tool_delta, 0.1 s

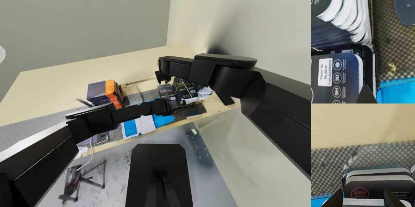R 49 479 436, 0 100 2, 98 0 20, 42. L 95 479 249, 50 75 43, 18 39 -90, 0. Base. Camera 561, -1 87 49, 100 1 0

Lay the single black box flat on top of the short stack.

R497495502500498499501 L497495498501499499500 B499500498
